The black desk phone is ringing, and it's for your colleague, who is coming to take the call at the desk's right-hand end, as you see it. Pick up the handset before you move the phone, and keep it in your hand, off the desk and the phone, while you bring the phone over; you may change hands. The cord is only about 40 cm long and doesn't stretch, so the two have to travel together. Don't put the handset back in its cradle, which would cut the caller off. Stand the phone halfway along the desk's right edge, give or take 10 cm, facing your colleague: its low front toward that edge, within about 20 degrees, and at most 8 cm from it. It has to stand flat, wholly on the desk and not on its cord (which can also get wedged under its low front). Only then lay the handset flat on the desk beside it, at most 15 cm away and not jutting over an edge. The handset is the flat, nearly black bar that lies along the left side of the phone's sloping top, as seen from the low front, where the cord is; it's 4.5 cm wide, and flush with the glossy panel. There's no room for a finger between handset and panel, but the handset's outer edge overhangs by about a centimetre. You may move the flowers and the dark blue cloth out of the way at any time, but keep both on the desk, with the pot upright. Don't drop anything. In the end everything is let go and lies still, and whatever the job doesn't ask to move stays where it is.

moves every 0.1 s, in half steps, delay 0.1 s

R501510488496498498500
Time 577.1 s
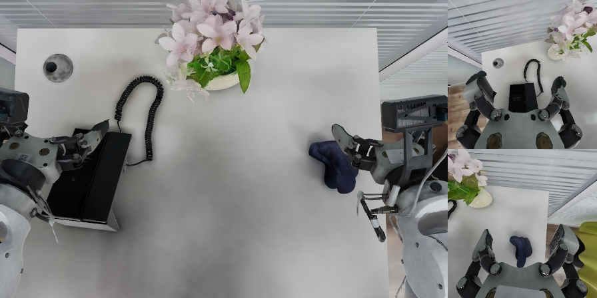C585 R563629271486561578598499518121e582622152 L443622271513558580598501482120e402607156

R501518478492494499500
R505536455484490498500
R511550438479488494500
R511562424475484493500
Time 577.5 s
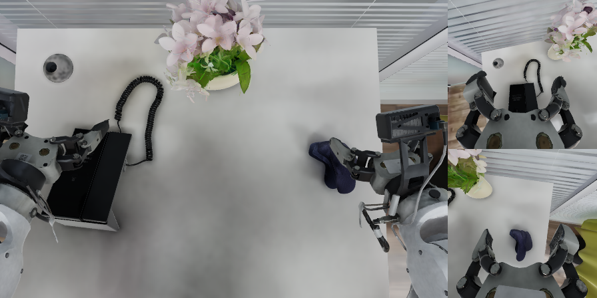C585 R564634265483567572597500523121e584621149 L443622271513558580598501482120e402607156

R513568418471482493500
R514558428475486493500
R511546440479488494500
R505532459486492498500e536480484
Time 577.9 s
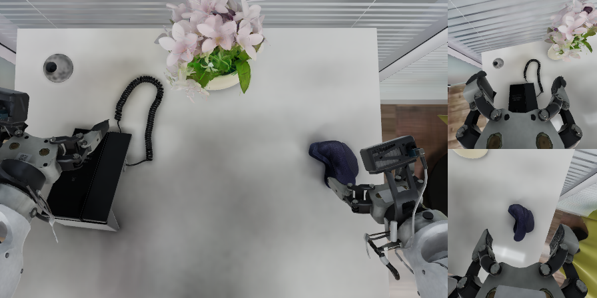C585 R566647249478581555593501536121e590617141 L443622271513558580598501482120e402607156

R505522475492496497500e537480490
R502512486496496496500
R499506494
hold
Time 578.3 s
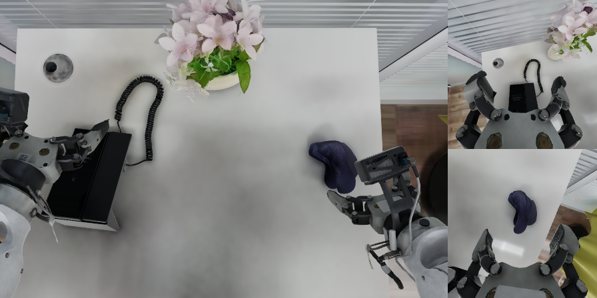C585 R567649246478583551593501537121e594615139 L443622271513558580598501482120e402607156

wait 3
R498512502
R499524506
R497544512
R494556519
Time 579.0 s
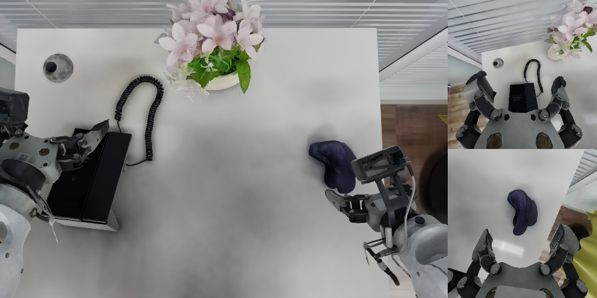C585 R567653247478583551593501538121e594615140 L443622271513558580598501482120e402607156

R494554517
R496546517e500504514
R496532515
R499524510
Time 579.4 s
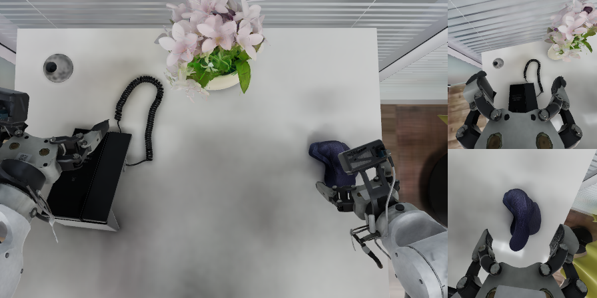C585 R565663250478583551593502538121e593616142 L443622271513558580598501482120e402607156

R499510506500500500460
R500502502500500500460
R500498502500500502460
R500500502500500500460
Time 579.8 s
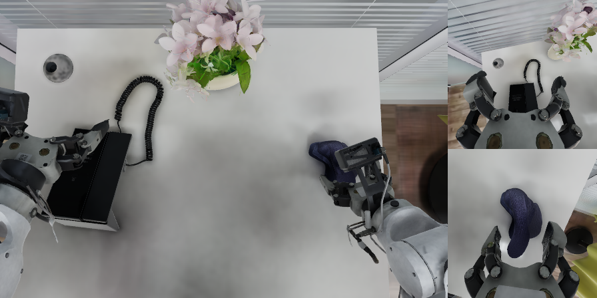C585 R565665251478583551592502538084e593616143 L443622271513558580598501482120e402607156

R502500502500502500460
R500500502500502500460
R500500500500500500460
R500500500500500500460
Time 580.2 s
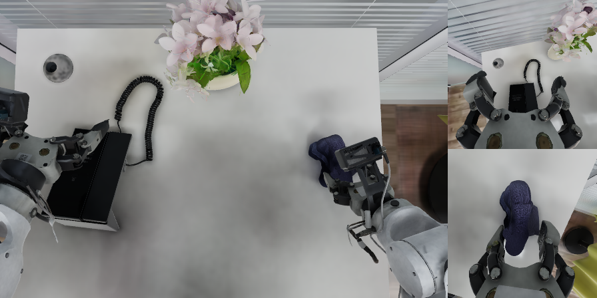C585 R565665251478583551593502538069e593616143 L443622271513558580598501482120e402607156

R499490510
R500480520
R499468540
R498464555502502500460
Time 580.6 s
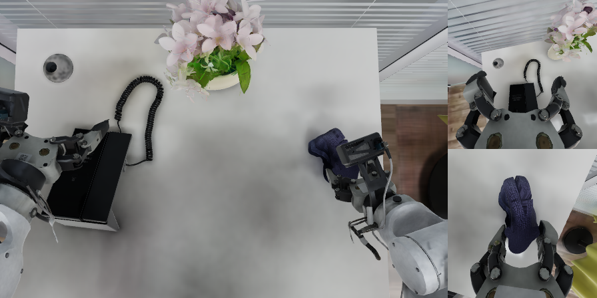C585 R565663253478584550593502538062e593617146 L443622271513558580598501482120e402607156

R498472583502504500460
R495484599502506502460
R494490622502508502460
R493492632502508500490
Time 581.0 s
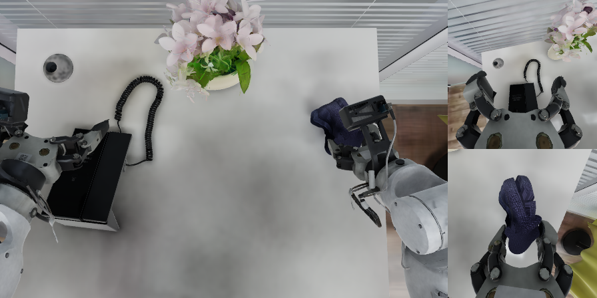C585 R565659270479584551594502534062e590619162 L443622271513558580598501482120e402607156

R493492628502508500490
R494492620502508500490
R495498597502506500490
R495500581502504500490
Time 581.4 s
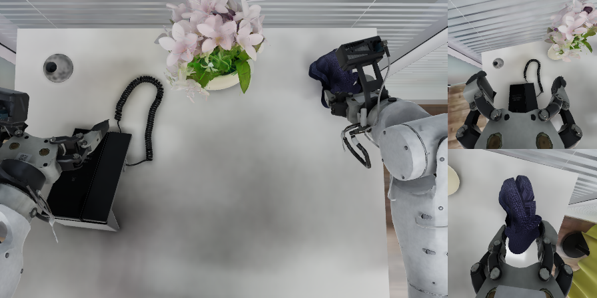C585 R564659293483583552596502529062e584616183 L443622271513558580598501482120e402607156

R497514563
R496520553
R498522530
R498518516
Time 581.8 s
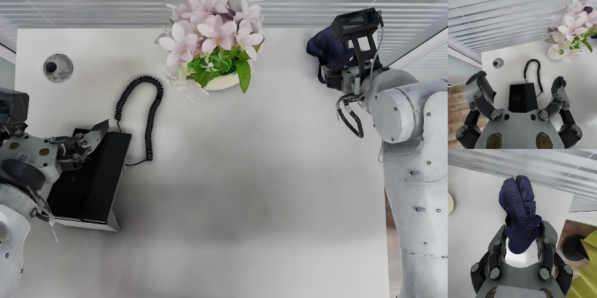C585 R564663305483583553596501528062e580612194 L443622271513558580598501482120e402607156

R499510506
hold
hold
hold
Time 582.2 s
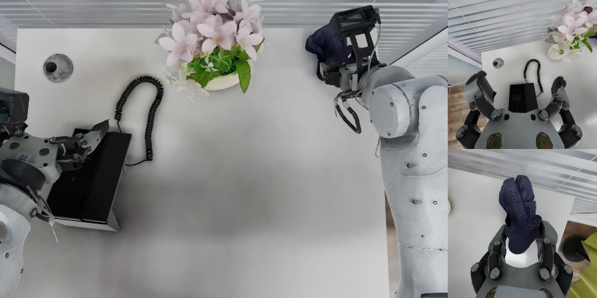C585 R564664307483583553596501528061e579611196 L443622271513558580598501482120e402607156

R500502496498500500507
R499502492
R501502488500500500518
R503500488500500500518
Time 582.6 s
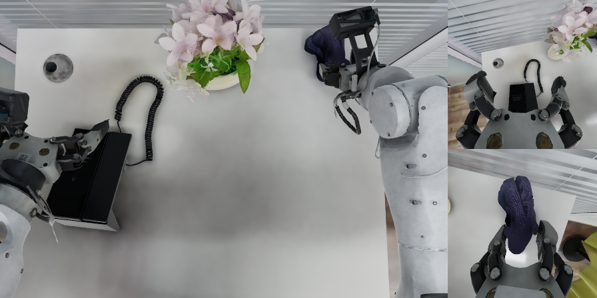C585 R563664306483583553596501528065e579611195 L443622271513558580598501482120e402607156

R507498489500502500536
R505494491500502502526
R505486487502500502518
R506474485504498502506
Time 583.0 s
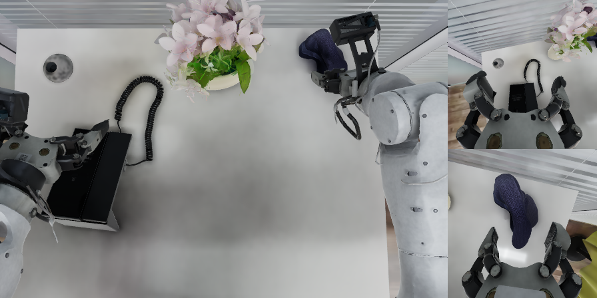C585 R564664303483583553596502528102e580613193 L443622271513558580598501482120e402607156

R509452477508496501509
R510436469510494503507
R501432456514488502507
R492436449518482502500
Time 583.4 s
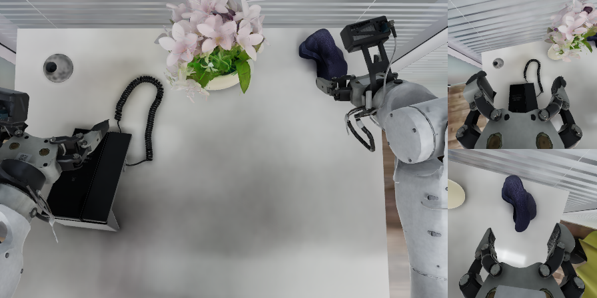C585 R564652297478579557594501534113e585615184 L443622271513558580598501482120e402607156

R469456437524474499493
R452472431530466499492
R430488416536456498480
R421492409542452497484
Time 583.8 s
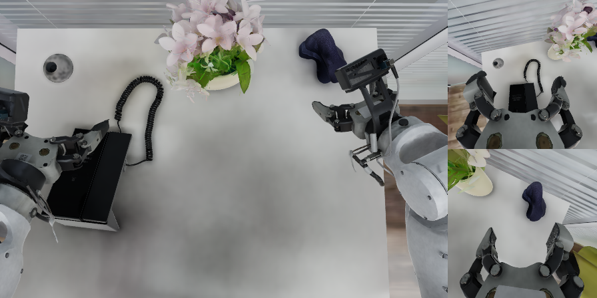C585 R556646286465567566585493552105e591617170 L443622271513558580598501482120e402607156

R414500401542450495476 L498502496498500500500
R410502400540448495484 L495504493494500501500
R404502404540448495477 L492508485490498501500
R401504411542448495485 L490508481490498501500
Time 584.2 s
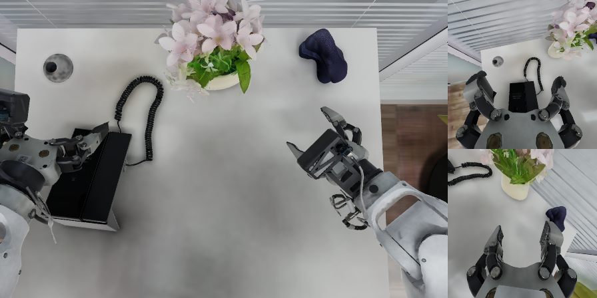C585 R539644268442546567561470573076e599615152 L442623269513561578598501483120e401607156

R392508418542446497479 L487512473486498502493
R389512424540448495486 L482518468480498504493
R384514437542448495482 L479520462478498505490
R379512446544448497489 L477520460476496503494
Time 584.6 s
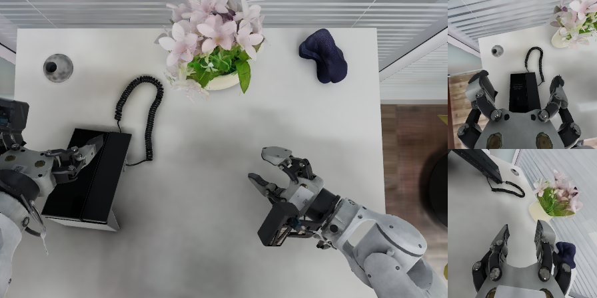C585 R518646253420529552530444577051e602613152 L439626263511570570599501484114e399605156

R378516456542450497486 L477522458474496503491
R373516462542450497491 L477520458474498505494e465470510
R376518470540452497487 L477516462478498505492e457462511
R378518472538454498491 L478516466480498504495
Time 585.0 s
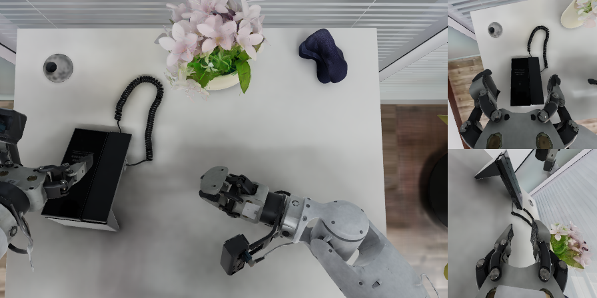C585 R493651244405519527502421562034e595616165 L435630255507583556599500487104e395602157

R391516482530466499492 L484516470482498504494
R402514491520476500500 L485514476484498504500e465464512
R421514499510488499500 L488512479488498501495e459456515
R434512504504496500500 L486508485490500503500
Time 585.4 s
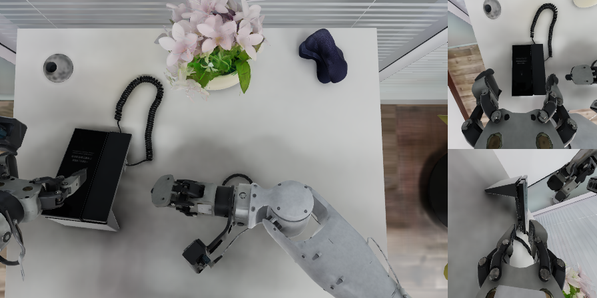C585 R472655241402517508489411545025e582618179 L432632249505589545599500488098e389596159

R456510505 L493506489492500503500
R470506503 L495506493e475468511
R486502504 L498504496e477470509
R494496503 L494502499
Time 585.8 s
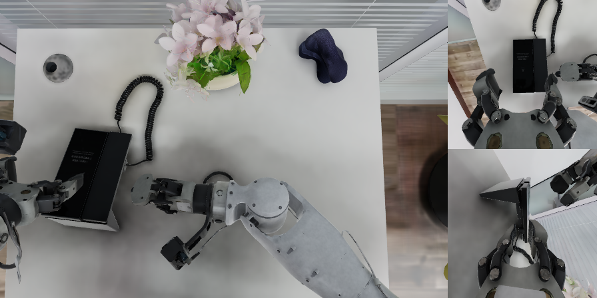C585 R463657241402517507488411544025e575619182 L431634247504591542599501488095e385591160

R500496504
R500496502
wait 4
R491500505
R481502508
R471502511
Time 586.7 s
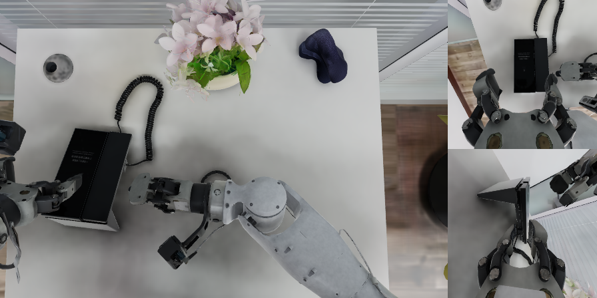C585 R462657242402517507488411544025e573619183 L431634247504591542599501488095e383589160

R467504510
R469502508
R472504503
R478502503
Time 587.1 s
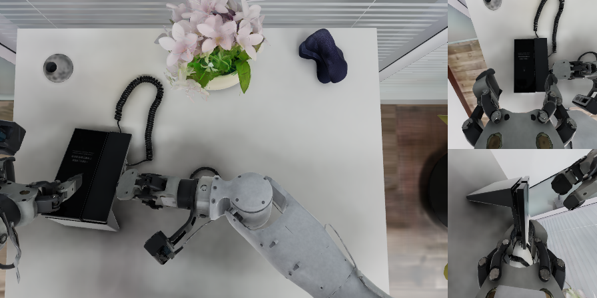C585 R456657243402516507488411544025e568619185 L431634247504591542599501488095e383589160

R482502500
R490502501
R496502500
R498502500500500500475
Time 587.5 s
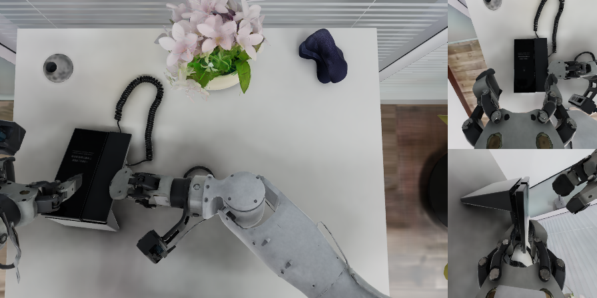C585 R454658244402516507488411544025e566618186 L431634247504591542599501488095e383589160

R498502500500500500476
R498498500500500500488
R498502498500500500491
R498502498500500500491
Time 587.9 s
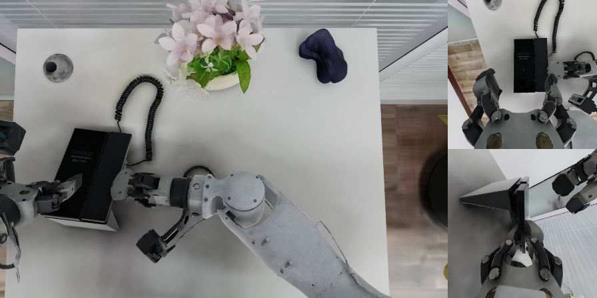C585 R453658244402516508489411543010e566618186 L431634247504591542599501488095e383589160

R498502498500500500491
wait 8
R502492502
R505480507
R512468513 Le483472512
R516462516 Le478466515
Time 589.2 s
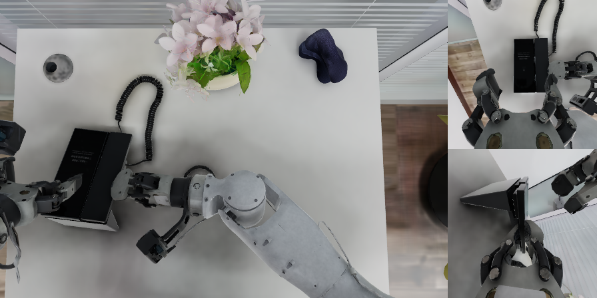C585 R454656244402517507488411544010e567618186 L431634246504591542599501488095e383589160

R538456514
R557454507
R577446489508506499491 L501508494
R587440472512510499491 L501516492e482470504
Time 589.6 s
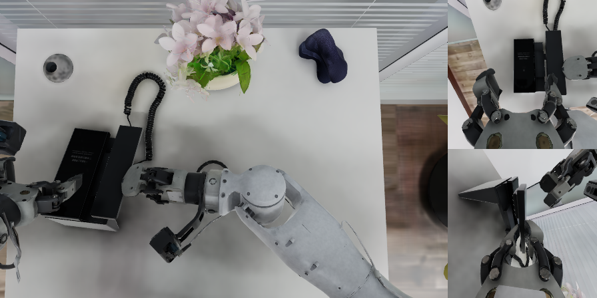C585 R463648246402517508488410543010e576617184 L431634247504591542599501488095e381586161

R587438456514512500491 L504532481e484472498
R583442454516512498491 L499542478
R568450458514510498491 L501544474
R557458467510508501491 L501542476
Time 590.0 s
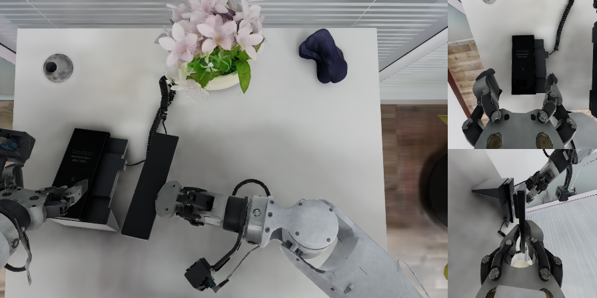C585 R480637239403518518489407535010e595615173 L431640244504591542599501488095e380583160

R540472477506506501491 L502532482496500500495
R527480487504504500491 L500524486496500498495
R511488493 L499510494
R504492498 L500504496
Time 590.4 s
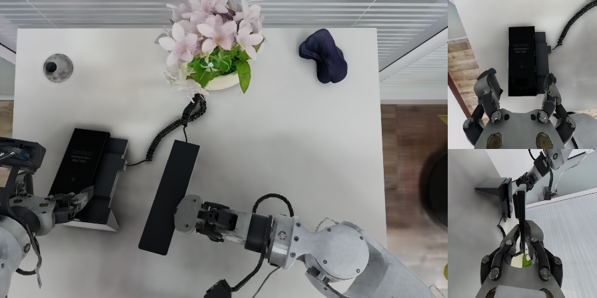C585 R487632235404518523490406531010e603612166 L431645241504591541599501488091e380584157

R502496500
R500494500
R500494502
R500496502
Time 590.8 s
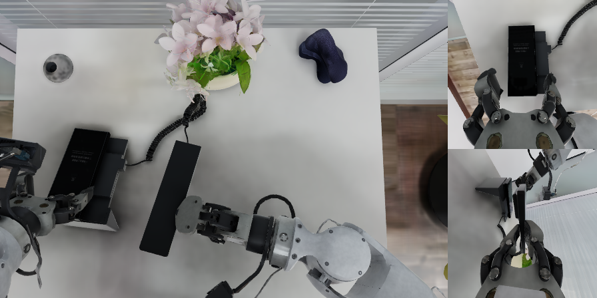C585 R487632234404518523490406531010e604611166 L431645241504591541599501488091e380584157

hold
hold
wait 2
L501512494
L500526486
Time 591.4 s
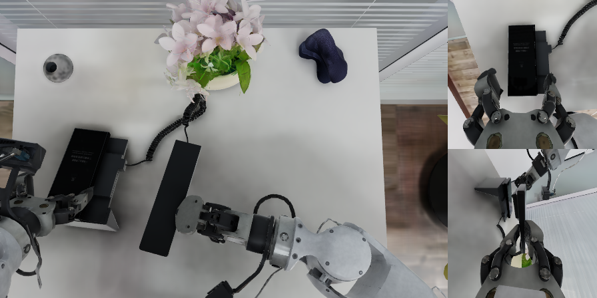C585 R487632235404518523490405531010e604611166 L431646241504591541599501488091e380583157

L498534480
L498534480
L498528484
L498526484
